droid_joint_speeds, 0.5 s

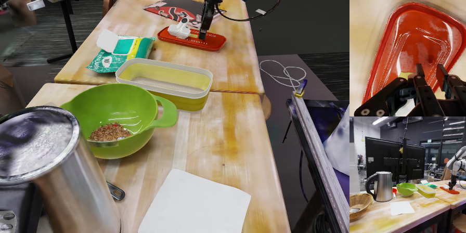R joints 3 -2 -45 -132 9 138 -46, 419 -341 38, 17 0 -98, 2 100 1, 24. Camera 456 563 439, 5 -76 -65, -100 -6 0

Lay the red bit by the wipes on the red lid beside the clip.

[0.08, 0.27, 0.11, 0.39, 0.09, -0.27, 0.21, 0.73]
